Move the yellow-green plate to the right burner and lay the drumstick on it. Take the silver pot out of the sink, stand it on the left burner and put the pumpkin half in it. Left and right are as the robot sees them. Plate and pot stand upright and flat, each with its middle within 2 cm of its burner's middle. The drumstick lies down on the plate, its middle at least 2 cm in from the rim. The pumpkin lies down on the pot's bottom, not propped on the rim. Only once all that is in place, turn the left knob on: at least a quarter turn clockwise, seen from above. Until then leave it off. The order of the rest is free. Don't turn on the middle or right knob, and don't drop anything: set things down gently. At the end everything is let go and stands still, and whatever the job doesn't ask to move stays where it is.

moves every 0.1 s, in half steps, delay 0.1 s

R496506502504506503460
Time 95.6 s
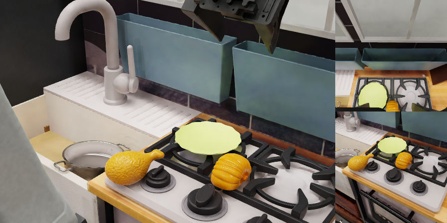C527 R529546389547567557577500436073

R494510503507510509460
R485526506517526522471
R477544509527540535492
R467566510534556548509
R465574513540566557500
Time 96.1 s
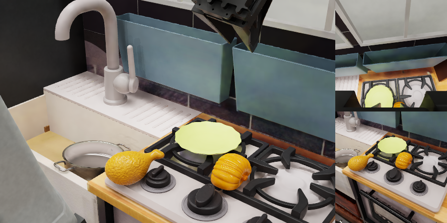C527 R527549390548566558566516427031

R466574515544572561500
R468568518548576560500
R470564518550578560500
R470562520550578560500
R473562522550578560500
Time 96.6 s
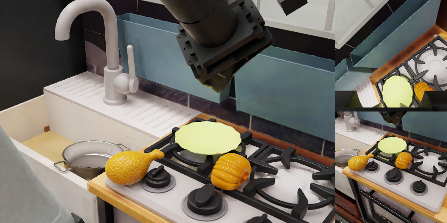C527 R520562393548569554518553417031

R475562521550576560500
R476560519548574558500
R478558517544572557500
R484552514535562550500
R489550511527552541500
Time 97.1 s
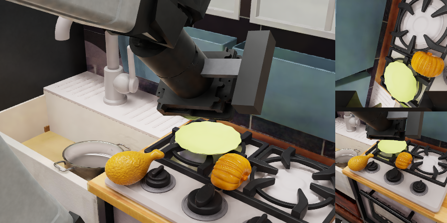C527 R513574396545572553466569436031

R499546504514538528500
R500548500503524522500
R501542496496516515500
R499536492495510509500
R498530488495506507500
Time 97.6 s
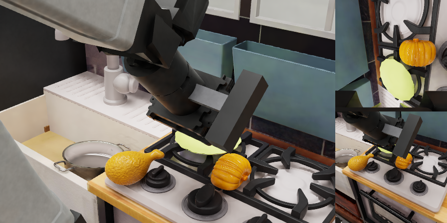C527 R513577398544573551449568447031

R496528488495504505500
R496530488493504505500
R494530489493504505500
R496528488492504503500
R497522490494502503500
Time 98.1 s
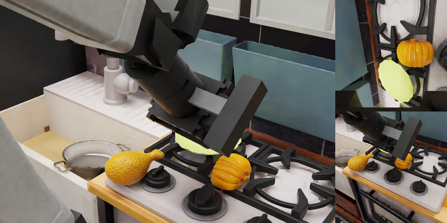C527 R513579397544575550447567447031

R499512494
hold
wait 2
R502510498498500502500
R501520494494500503500
R501536490491500505500
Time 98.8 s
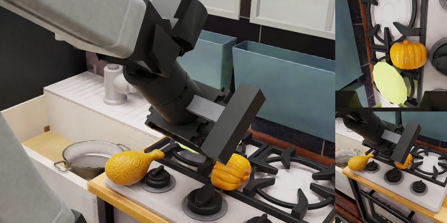C527 R513582396544576548446565446031

R500546488487500508500
R502540488489500507500
R503530492491500505500
R501516496
R500512498496498502500
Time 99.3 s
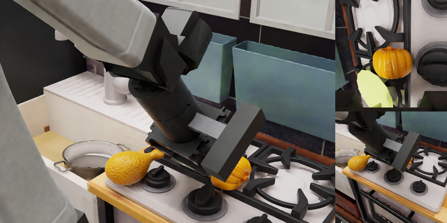C527 R513590394540582541443558442031

R500506500
hold
hold
hold
hold
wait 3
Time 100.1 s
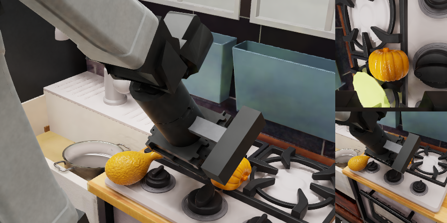C527 R513591394540582540442557441031

hold
R500496502
hold
hold
R500496502
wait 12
R500500500500500500468
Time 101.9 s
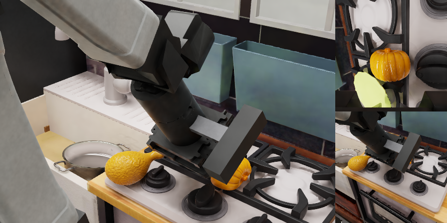C527 R513590394540582540443557441031

R500500500500500500468
R500500500500500500482
R498504496500500500493
R498506496498500500493
R498506496498500500493
R498492496504500498493
R498478498507500495493
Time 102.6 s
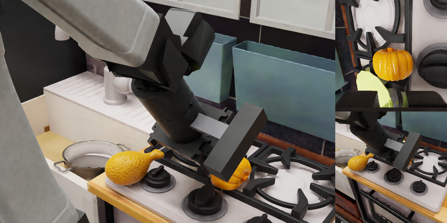C527 R513589394540582541443558441006

R498452496511500494493
R495438493511500493494
R493446491507500495500
R495454495506500497500
R498472500
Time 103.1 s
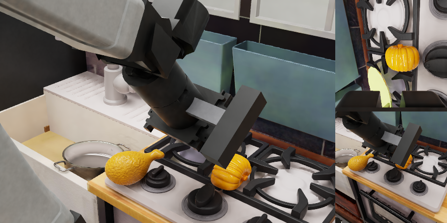C527 R513580393544577547446564446003

R500484502
R500488502
R502488504
R503486506
R505484507
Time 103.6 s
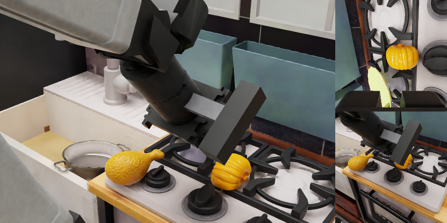C527 R512580393543578546445563445003

R505486505
R503488506
R502494502
hold
hold
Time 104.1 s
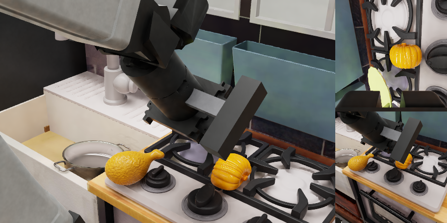C527 R513578393544577547446564446003

hold
R507496493504500498496
R512494486506498497496
R530488468513494492496
R542488452517490488496
R556496434516484480496
R561500430515476474496
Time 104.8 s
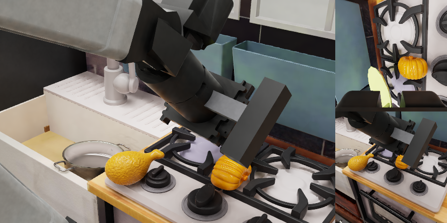C527 R522573385550569552448572454003

R569514439511466474496
R570526449507458475496
R564540467505452479496
R558544478506450481496
R545532492508454481496
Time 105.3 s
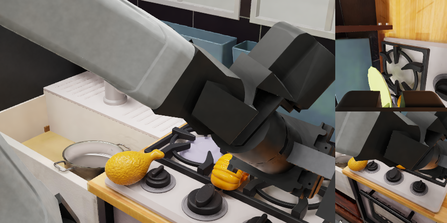C527 R540580371547564561458577452003

R540522497511460478496
R519526506508470485496
R503540508505480493496
R491538509502486500496
R491536505502492502496
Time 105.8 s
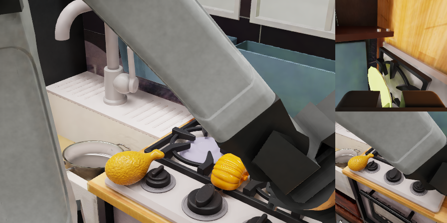C527 R545585370541558570470581450003

R488528504500494502496
R488524502
R486522502
R486522502
R484522500501498506496
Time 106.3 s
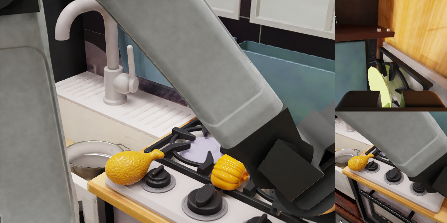C527 R546586370541558571472582450003

R484524500501498506496
R484522500499498506496
R488516500
R496506501
hold
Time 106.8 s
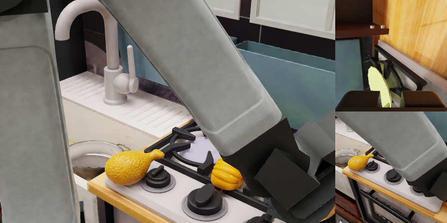C527 R544588370539559571470581449003

hold
R498502500500500502514
R498502500500500502510
R498502500500500502510
hold
hold
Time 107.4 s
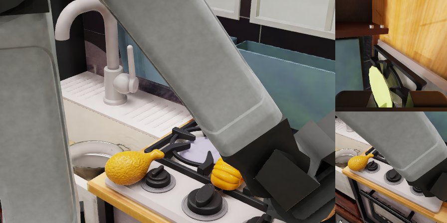C527 R544589370539559571470581449012

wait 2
R495490491501504496500
R491480481501506492500
R481464474500510484500
R480446472499512474500
R459450493488508471540
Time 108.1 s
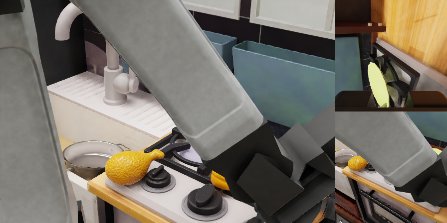C527 R540585368543556571473583451012

R443464513476504473540
R415474531464496472540
R396480538458494469518
R387490531452490470505
R386502525448488472500
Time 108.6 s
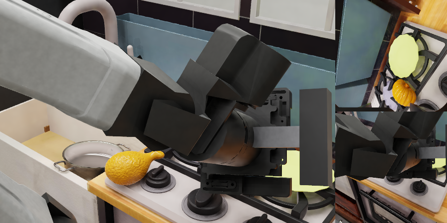C527 R520574378549553570504578438066

R393518516436486476500
R405514512430484471500
R429500511433484462500
R447494509438486456500
R469502498446492457500
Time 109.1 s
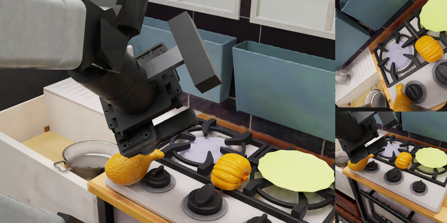C527 R491578388539570559538546420066

R485504494452496458500
R506508487466504468500
R519506488477508477500
R523496489490510485500
R518486496497510490500
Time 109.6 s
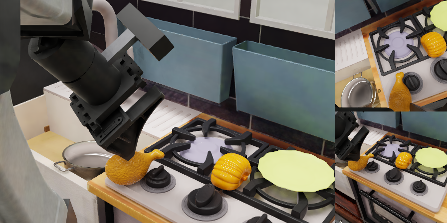C527 R488583387548577543549517415066

R515478504503508494500
R511478507503506496500
R511476509505506495500
R509476509505506495500
R507480507505504495500
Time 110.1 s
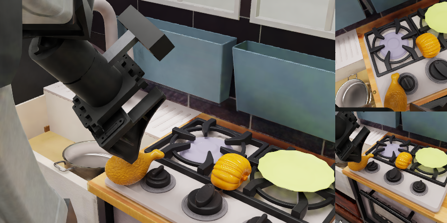C527 R489582387550576542548516414066

R506488503
R504496499
hold
hold
hold
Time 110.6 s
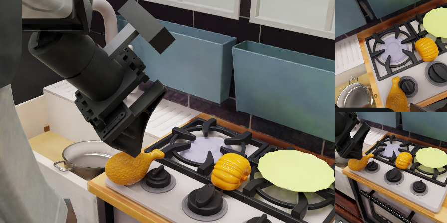C527 R490581387552575541547516413066

hold
R500508500496498501500
R500518498492496499500
R501538496482494500500
R501558494472490500500
R501560492472490500500
R499552494476490501500
R498536498484492504500
R498532498488494504500
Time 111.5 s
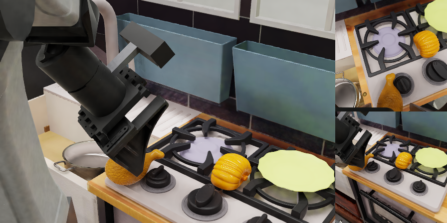C527 R490590385552580530550501413066

R496522501493496505494
R496516502497496504494
R496512502
R497510504
R497510504
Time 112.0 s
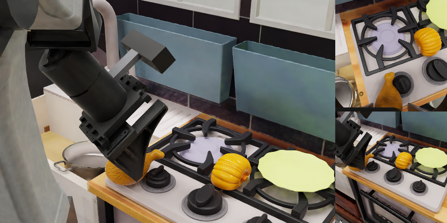C527 R490592384552581528550499413059

R497510504
R496510502
R496506501500498502494
R498506498500498500494
R499506496
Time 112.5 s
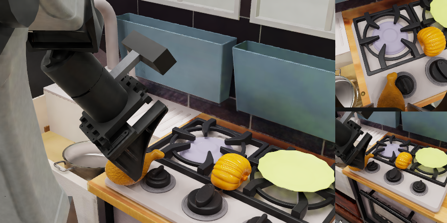C527 R490592386550582530551500414049

R499506494
R499506492
R499506492
R499504494
R499502496498500500460
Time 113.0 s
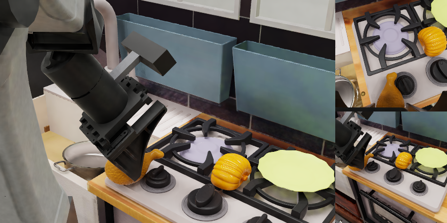C527 R490593385550582530552500414053

R499502496498500500460
R501502496498502500460
R499502496498500500460
R499500496498500500460
R500488500504500499490
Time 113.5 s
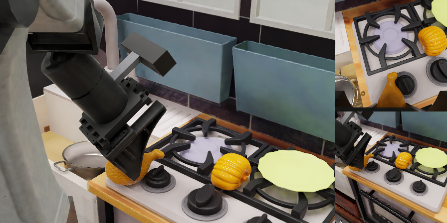C527 R490593385550582530552500414045

R501474504510500499490
R501446506518502500490
R501422508524502499490
R501424510524502499490
R502434514520502499490
R502454514514502500490
